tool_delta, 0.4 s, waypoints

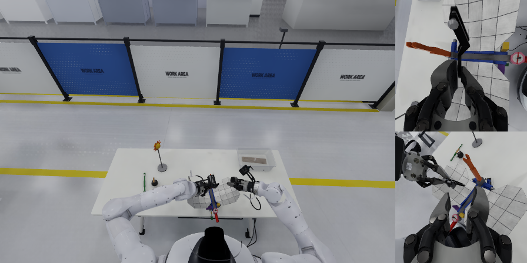R 195 973 542, -83 36 42, 55 46 69, 36. L 65 1039 539, 60 69 40, 24 32 -92, 5. Camera 1323, 0 71 70, 100 0 0

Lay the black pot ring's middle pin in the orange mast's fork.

R500501501500500500501 L514482499480523452495
